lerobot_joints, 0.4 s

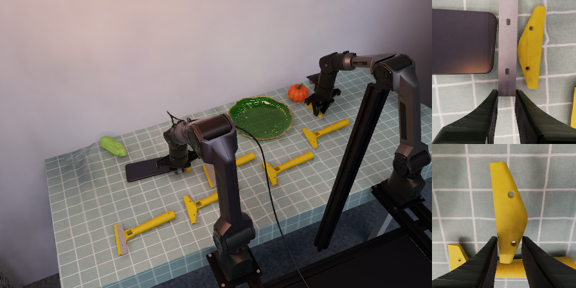R joints 3 118 -82 -1 57 5, 397 -268 56, 1 -1 -100, -1 -100 1, 24. L joints 7 108 -57 -15 29 25, 366 314 34, 25 -5 -97, -13 -99 2, 17. Camera -459 557 1016, 64 -29 -71, -42 -91 0
{"right_j1.pos": 3.4, "right_j2.pos": 117.9, "right_j3.pos": -81.6, "right_j4.pos": -0.7, "right_j5.pos": 57.1, "right_j6.pos": 5.1, "right_grip.pos": 24, "left_j1.pos": 6.6, "left_j2.pos": 108.4, "left_j3.pos": -56.9, "left_j4.pos": -15.3, "left_j5.pos": 29.4, "left_j6.pos": 24.6, "left_grip.pos": 17}

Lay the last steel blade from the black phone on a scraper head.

{"right_j1.pos": 3.4, "right_j2.pos": 117.9, "right_j3.pos": -81.6, "right_j4.pos": -0.7, "right_j5.pos": 57.1, "right_j6.pos": 5.1, "right_grip.pos": 20, "left_j1.pos": -4.5, "left_j2.pos": 104.5, "left_j3.pos": -54.5, "left_j4.pos": -8.4, "left_j5.pos": 29.2, "left_j6.pos": 7.9, "left_grip.pos": 12}
